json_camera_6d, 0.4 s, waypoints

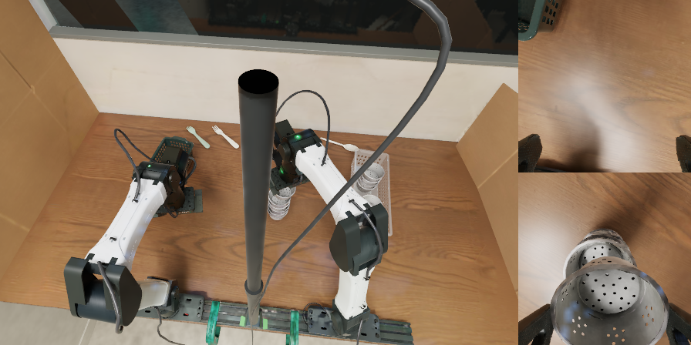R 77 43 863, -8 45 89, 91 -34 25, 74. L -230 110 831, -5 42 91, 99 -10 10, 91. Camera 930, 2 -56 -83
{"right": {"position": [0.077, 0.043, 0.863], "rotation": [-0.410, -0.830, 0.378, 0.909, -0.336, 0.248], "gripper": 0.074}, "left": {"position": [-0.230, 0.110, 0.831], "rotation": [-0.131, -0.902, 0.411, 0.990, -0.099, 0.100], "gripper": 0.091}}

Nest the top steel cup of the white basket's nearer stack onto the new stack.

{"right": {"position": [0.070, 0.045, 0.866], "rotation": [-0.411, -0.825, 0.387, 0.909, -0.338, 0.245], "gripper": 0.070}, "left": {"position": [-0.230, 0.110, 0.830], "rotation": [-0.131, -0.903, 0.410, 0.990, -0.099, 0.100], "gripper": 0.092}}
